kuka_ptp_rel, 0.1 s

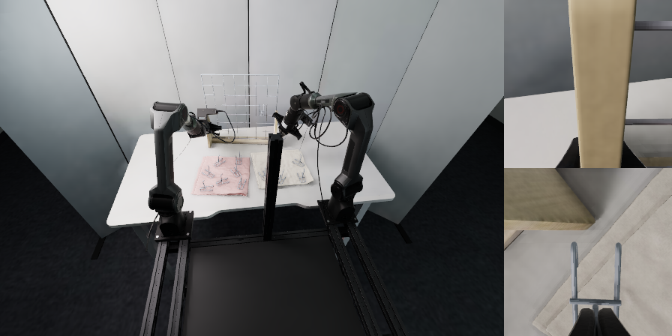R joints 21 101 -68 2 41 70, 376 -159 138, 33 17 -93, -70 -62 -36, 2. L joints -14 119 -62 -15 -23 10, 526 197 110, 86 -12 -49, -13 -99 1, 11. Camera -487 81 780, 71 -8 -70, -11 -99 0

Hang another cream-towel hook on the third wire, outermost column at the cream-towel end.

R: PTP_REL {A1 0.49, A2 -1.62, A3 4.69, A4 4.03, A5 -8.56, A6 -7.51}
R: GRIP(0.0)
L: GRIP(0.0)
